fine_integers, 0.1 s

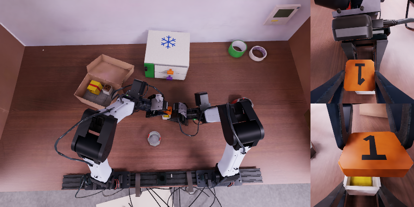R 300 -46 16, 7 91 -41, 100 -9 -1, 40. L 309 -22 77, -6 -86 -51, -99 11 -7, 39. Camera 29 34 894, 36 -1 -93, -2 -100 0
29959,-4630,1621,-15930,-14484,-10169,3960,30933,-2159,7694,14687,-17071,9089,3906

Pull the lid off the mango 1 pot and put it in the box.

29474,-5332,-373,-16844,-14495,-9546,2016,30601,959,10331,14920,-17037,9075,2508
